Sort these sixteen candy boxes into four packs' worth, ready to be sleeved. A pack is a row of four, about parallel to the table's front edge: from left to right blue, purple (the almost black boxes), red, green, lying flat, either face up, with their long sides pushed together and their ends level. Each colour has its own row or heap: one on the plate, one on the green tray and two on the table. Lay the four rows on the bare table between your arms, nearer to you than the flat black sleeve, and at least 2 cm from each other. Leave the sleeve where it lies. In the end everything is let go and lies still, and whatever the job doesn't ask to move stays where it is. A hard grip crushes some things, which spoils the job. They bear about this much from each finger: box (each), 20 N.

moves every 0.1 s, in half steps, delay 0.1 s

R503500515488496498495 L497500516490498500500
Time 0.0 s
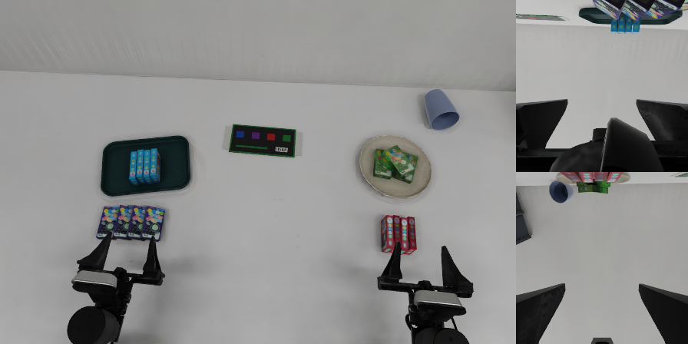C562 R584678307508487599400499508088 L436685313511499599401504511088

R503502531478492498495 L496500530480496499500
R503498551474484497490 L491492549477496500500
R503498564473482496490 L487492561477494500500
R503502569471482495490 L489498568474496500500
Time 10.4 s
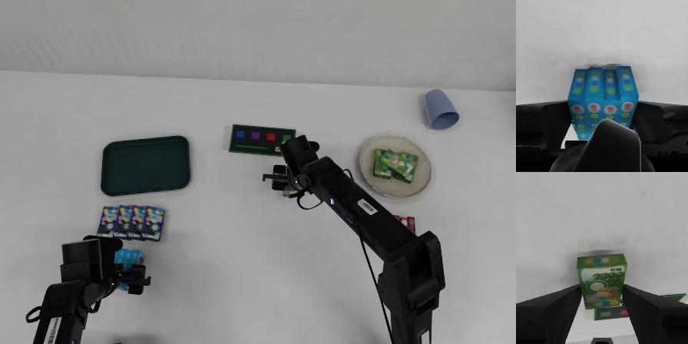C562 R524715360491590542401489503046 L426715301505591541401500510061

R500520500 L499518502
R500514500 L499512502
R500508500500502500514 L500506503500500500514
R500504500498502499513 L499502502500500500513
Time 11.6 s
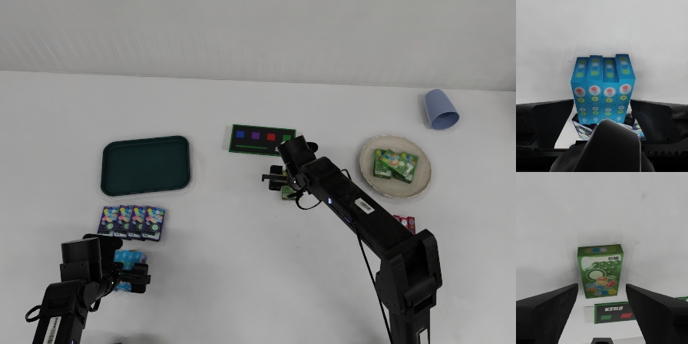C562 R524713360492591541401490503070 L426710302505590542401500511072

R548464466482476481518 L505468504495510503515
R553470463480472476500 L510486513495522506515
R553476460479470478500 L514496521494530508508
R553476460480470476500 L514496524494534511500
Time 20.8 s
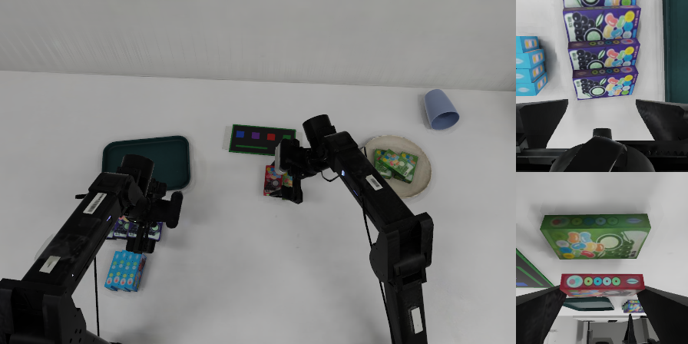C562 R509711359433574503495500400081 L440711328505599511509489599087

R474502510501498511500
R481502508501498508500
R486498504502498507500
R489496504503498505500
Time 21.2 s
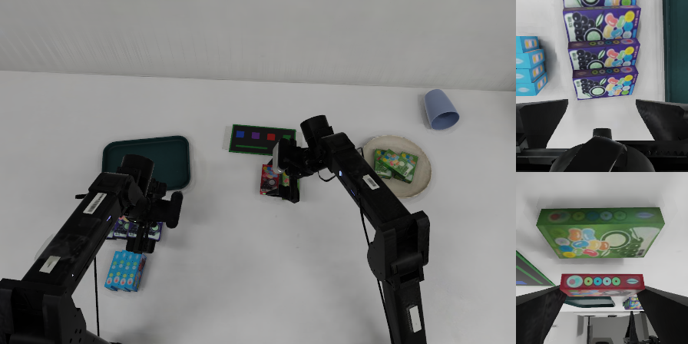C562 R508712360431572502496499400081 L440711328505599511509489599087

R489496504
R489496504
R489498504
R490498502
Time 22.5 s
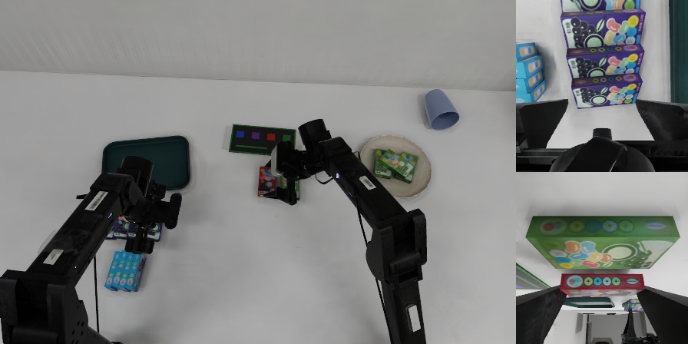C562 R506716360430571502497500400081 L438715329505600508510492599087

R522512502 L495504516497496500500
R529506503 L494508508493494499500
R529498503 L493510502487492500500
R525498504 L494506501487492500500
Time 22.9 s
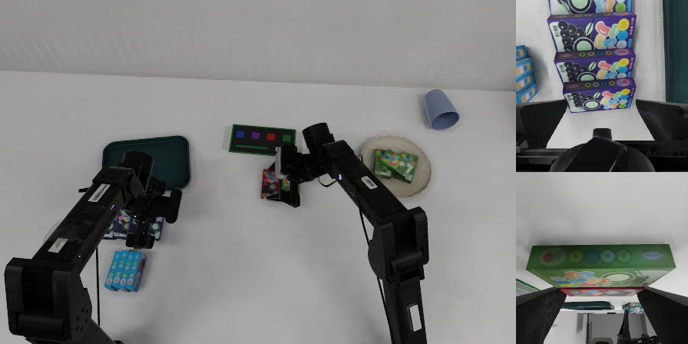C562 R509719359429570502497499400081 L437717332504600504508495600087

R519498502 L496504499489492501500
R513498500503500497514 L497502497494494501495
R512498502501502496508 L498500499497496500495
R510496503501502496506 L499500502500498500490
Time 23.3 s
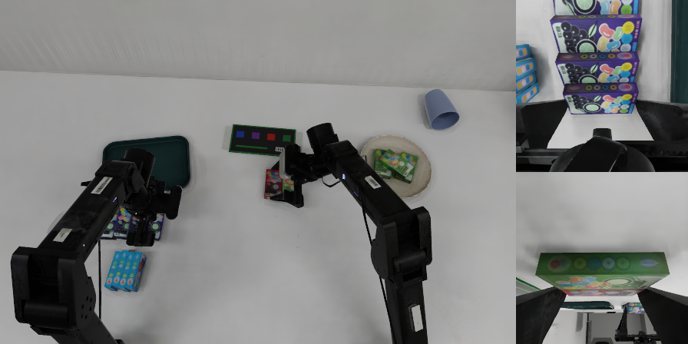C562 R511719360429570502497499400087 L437717331504600500505500600083

R510496503 L499500502500498500490
R507490503 L497494503500498500491
R506486502 L499488502500498500495
R503470503 L498472499500500500495
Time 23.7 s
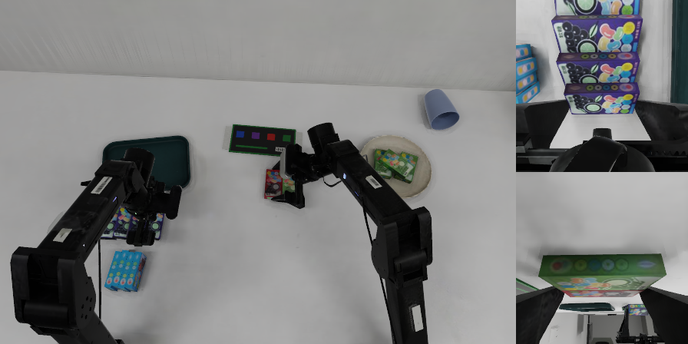C562 R512718360429571502496499400087 L437717331504600500505500600081

R503458500 L498458496500500500495
R529460505500506500495 L522460510501500496505
R556468510498510499495 L548472523499500492500
R576480515495516496490 L569486530499498489500
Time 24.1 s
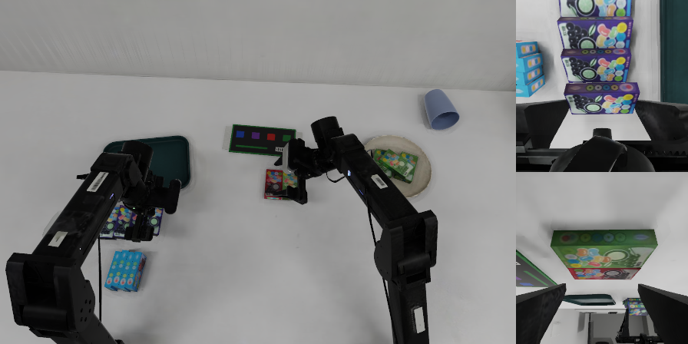C562 R516711361430571505493500400084 L440710334505600500506499600081

R575484512495518496490 L573490528497498485500
R571486511495518496490 L571492529497498485500
R572488512495518496491 L571494529500498484500
R575490512494518495494 L571496529500498484500
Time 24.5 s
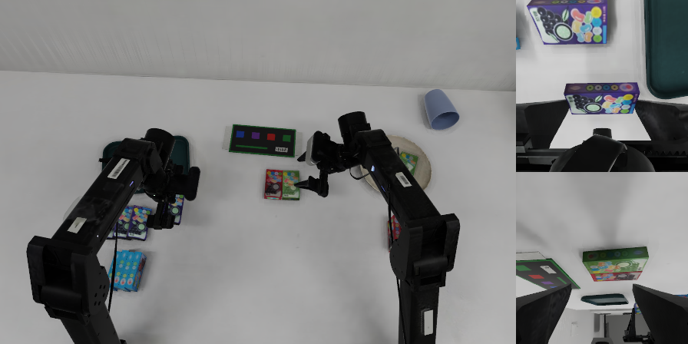C562 R530708364432572511481498402070 L453709339513599500506500600081

R574492511494518495500 L572496532500498484500
R572490512494520495500 L572498532497498485500
R574488513495520496500 L573500531497498485500
R574488513495520496500 L573500531497498485500
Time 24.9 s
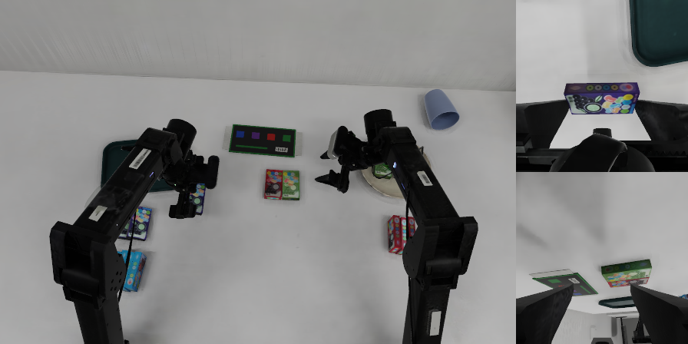C562 R546707367436575517468494405068 L468709347522598500505499600081

R574490513495518496500 L573500531497498485500
R574492513494518495500 L573502528497498485500
R574496513494520495500 L571506529497498485500
R574504511491520495500 L573508531498498483500
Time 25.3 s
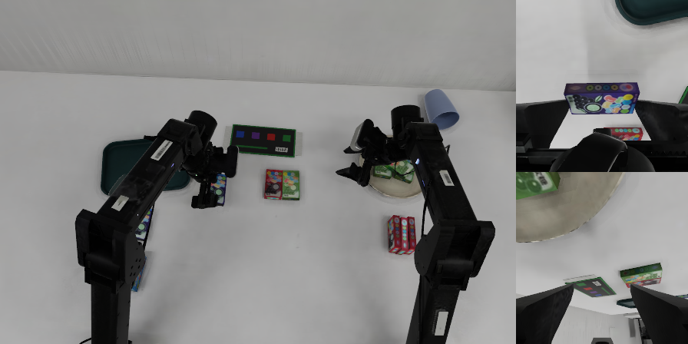C562 R559705370439576523458494409068 L479709352528596499505499600081

R574506511493520497500 L571508529498498483500
R574506511493518497500 L565506527498500483500
R574506513493518497500 L558506524497500485500
R571508511493518497500 L546508516497500485500
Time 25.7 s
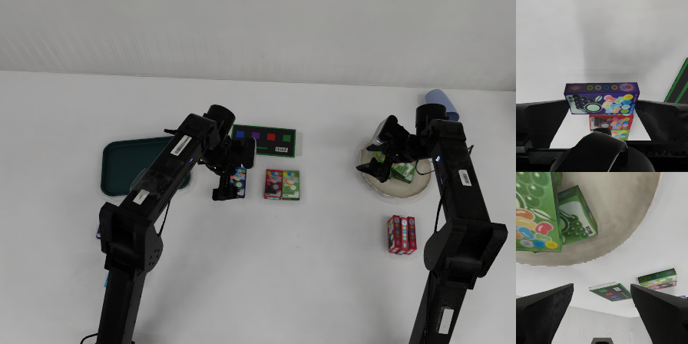C562 R573705373444578528447492415068 L491711358537593499505499600081

R563508507493518497500 L535508510497498487500
R545508505494512498500 L525504510499498489500
R537508505494512498500 L522502510500500490500
R532510505494510498500 L521502509500500490500
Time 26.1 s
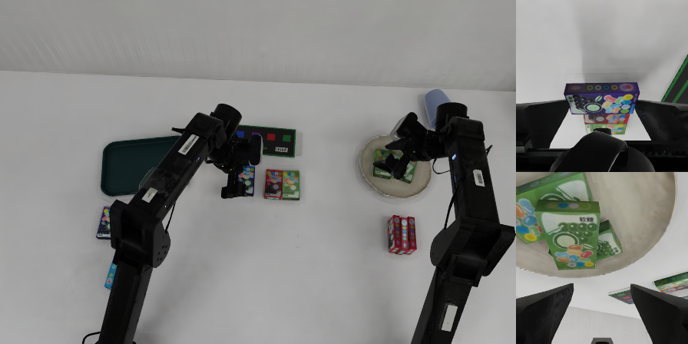C562 R583705375448579531440491421068 L495712359541591498504500600081

R530508504494510498500 L519502508500500490500
R526508503494510498500 L518502507500500490500
R516508500496506499500 L513502506499500492500
R513508500496506499500 L512504504498500493500
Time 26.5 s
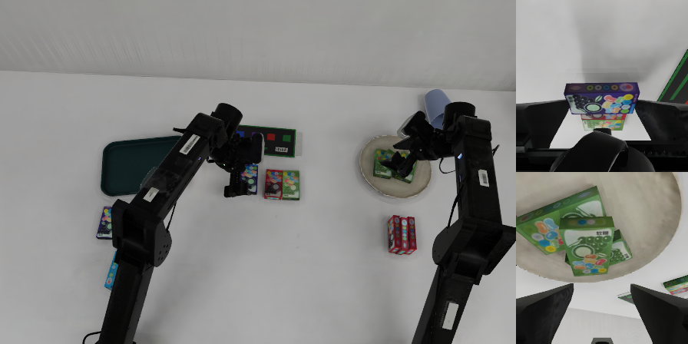C562 R588705376450580533435491424068 L497712360544590498504500600081

R514510501496506499500 L512506504498500493500
R517510501496508499500 L512504504499500492500
R519510502496508499500 L511502506501500493500
R517510501496506499500 L511504506501500493500
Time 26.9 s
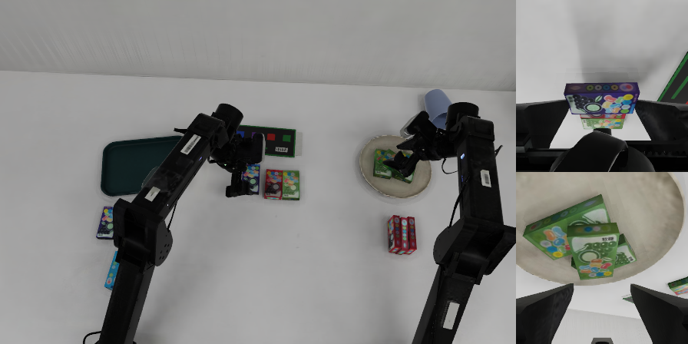C562 R590706376452581533433490427068 L498713360546589498504500600081

R512510502 L507504503499500494500
R506508499 L506502502
R501506498 L506502502
R501506498 L506502502
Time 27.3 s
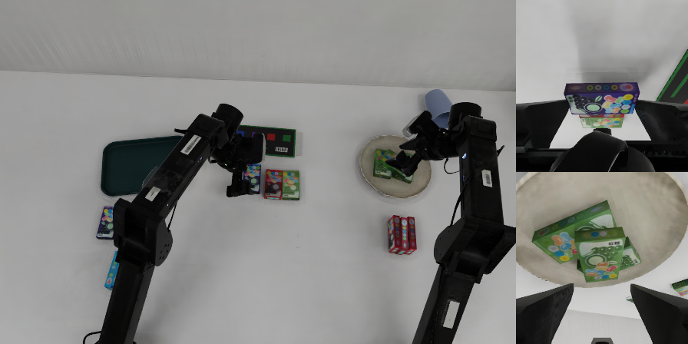C562 R591706376452581533432490427068 L499713360547588498504500600081

R501506498 L504502501
R501506498 L503500503
R501504498
hold
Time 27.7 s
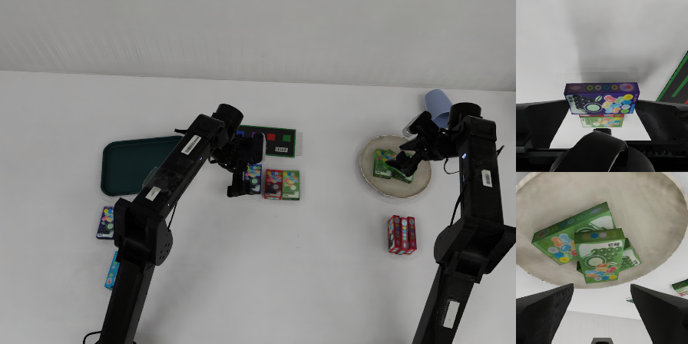C562 R591707376452582533432489428068 L499713360548588497504501600081

hold
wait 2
R500514500 L502510501
R500528500 L502522501
R500528500 L503528500
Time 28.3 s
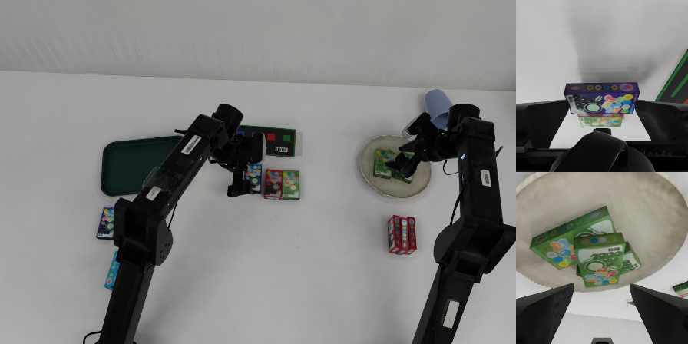C562 R591711376452582531432488428068 L499715361549587498504500600081

R502514504 L504528498
R501502506507500498500 L513520497
R502498504506500499500 L521516496
R502494504504500498495 L525510494
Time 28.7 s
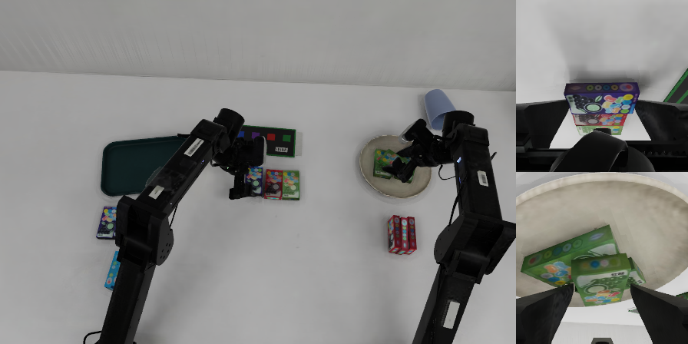C562 R591714376452582532432489428068 L501718361549587498504500600081

R500494503503500500495 L525506497
R500494503503500500490 L517500501
R499494502503500500490 L511502499
R500494500503500500490 L504502498500500500514
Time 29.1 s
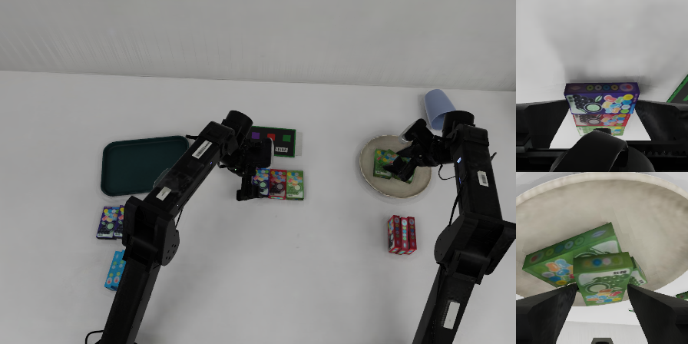C562 R592714376453582532432489428055 L505719361549587498504500600082

R500494500503500500490 L500504497499500502507
R500488503503500500490 L500502497502500501505
R500484500500500500490 L500502497
R500470497500500500490 L500496497
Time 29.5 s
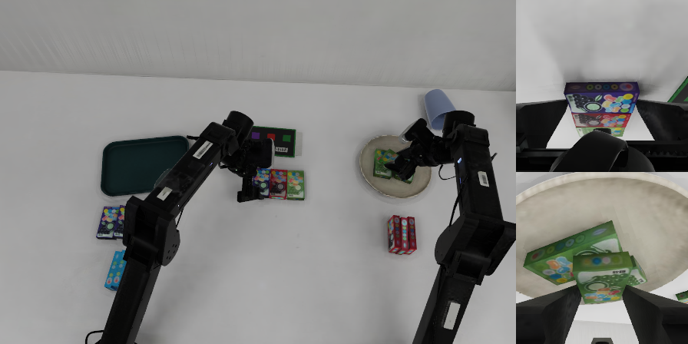C562 R592711376453582534431490428046 L505720360549587497504501600087

R498462493499500502495 L500486500
R477472481499504502495 L500470500
R455484469499510502495 L498456499
R441490471500514500505 L479460481501500511500
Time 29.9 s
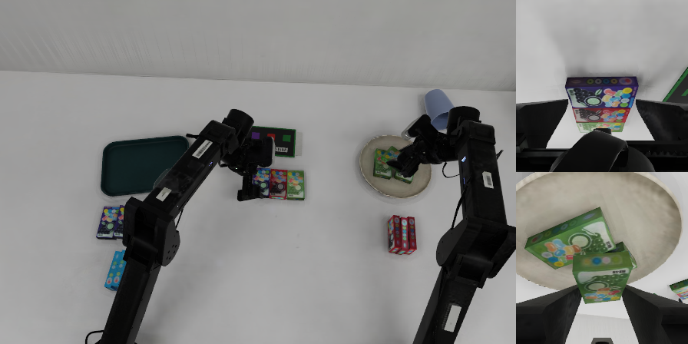C562 R588708372453582533429488430046 L505715361550587499504499600087

R439490477503516500500 L458468463501498521500
R445494476503520500500 L445472453503498528500
R448496476503520500500 L441476452505500529500
R446494477503520500500 L440482454506500531500
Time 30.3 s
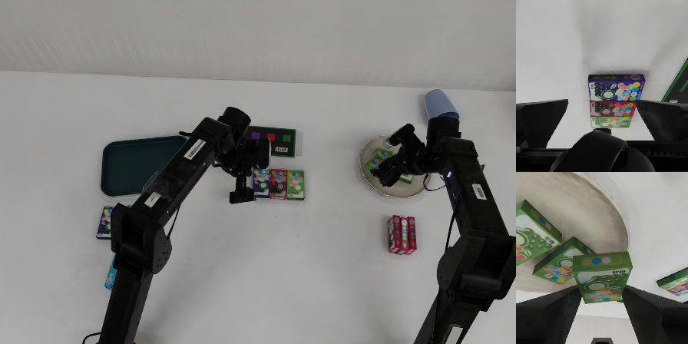C562 R577707366457582538423488438046 L497709353538593500503499600087

R446494477503520500500 L440484454506500533500
R445496476503520500500 L438484453506500533500
R446498477504520501500 L436486451505500532500
R446498477504520501500 L435488453506500531500
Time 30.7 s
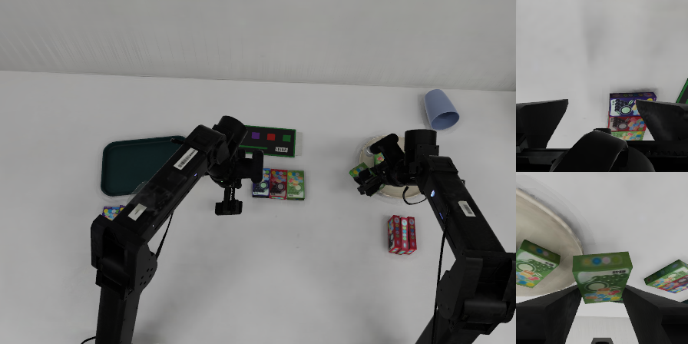C562 R565707360462582542416488447046 L487706345520598504503496600087

R448498476503522500500 L436488451508500532500
R448498476503522500500 L438488453506500533500
R448498476504520501500 L438488453506500533500
R448498476504520501500 L434490452505500532500
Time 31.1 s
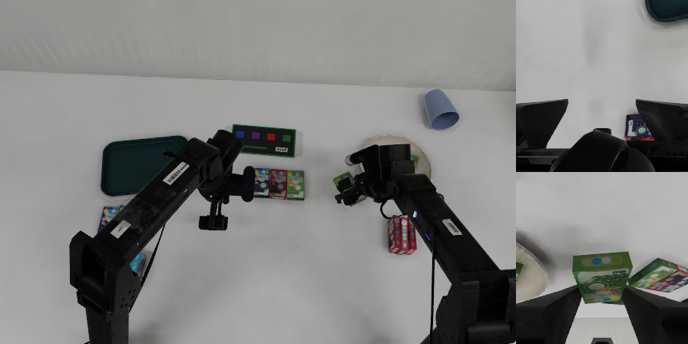C562 R555708353467583546411488457046 L476703336501600507505493600087

R448498476504522501500 L434490452506498531500
R448500476503522500500 L435492450508498532500
R448500476503522500500 L435492450506500533500
R448502476504522501500 L436492451506500533500
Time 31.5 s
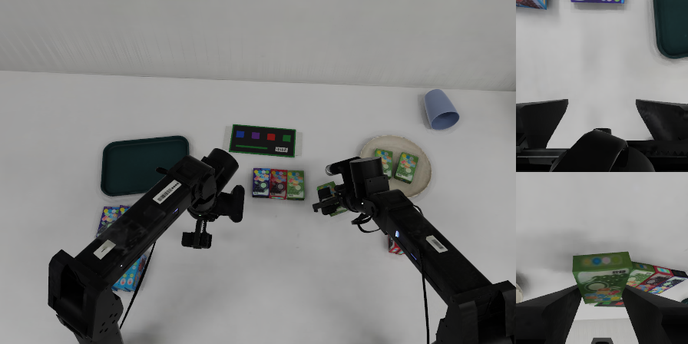C562 R543709347473583549406488467046 L465702326482598511506490599087

R448502476504522501500 L434492452506498533500
R450502475504522501500 L434494452508498532500
R450502475504524501500 L434494452508498532500
R458504479506524499500 L434494452506500533500
